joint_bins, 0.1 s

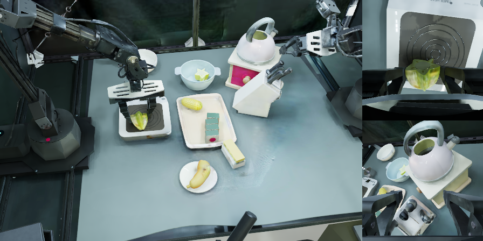R joints 14 -39 57 -61 60 121, 104 -218 197, 65 51 -57, 34 -86 -37, 62. L joints 9 -11 48 1 52 -87, 36 234 59, 1 0 -100, 8 -100 0, 45. Camera -663 212 786, 67 -10 -73, -14 -99 0

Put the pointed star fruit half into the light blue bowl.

128 128 128 128 128 128 255 126 126 125 133 131 131 0
